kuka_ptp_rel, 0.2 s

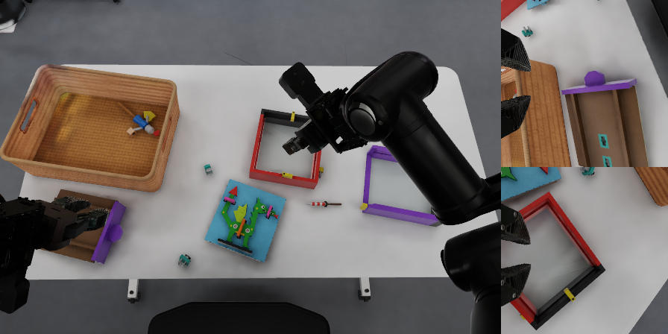R joints -57 -29 46 -93 -60 89 -8, 528 -115 125, 30 22 -93, 68 -73 5, 25. L joints -61 97 -76 -138 -77 -38 -29, 347 297 161, 47 -16 -87, 34 94 0, 31. Camera 146 -6 872, 39 -1 -92, 2 -100 2

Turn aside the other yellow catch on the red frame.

R: PTP_REL {A1 3.33, A2 3.99, A3 -7.34, A4 4.59, A5 -8.95, A6 -1.10, A7 -17.61}
R: GRIP(25.7)
L: GRIP(30.7)
